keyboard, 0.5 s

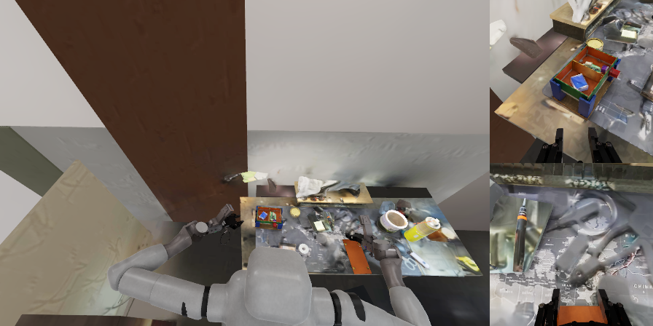R 623 1152 427, -2 81 59, 100 0 2, 49. L -40 1037 475, 74 50 44, 51 0 -86, 32. Camera 1197, -1 76 65, 100 1 0

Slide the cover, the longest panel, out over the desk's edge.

R> w1
